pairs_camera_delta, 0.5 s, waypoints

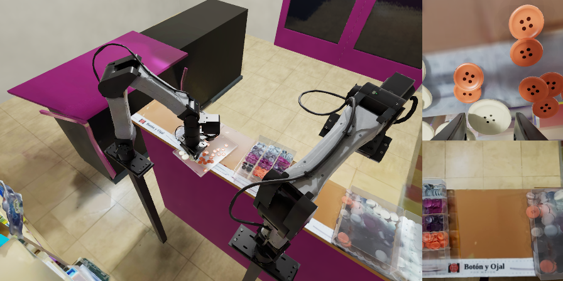R 366 7 657, 28 27 92, 80 46 -38, 98. L -73 59 1004, -3 65 76, 71 55 -44, 32. Camera 827, 0 -65 -76

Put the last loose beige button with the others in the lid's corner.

R: position x=+0 y=+0 z=+0 | L: position x=+8 y=-22 z=-21 rotation rx=+0.8 ry=+3.5 rz=-2.9 grip=+5
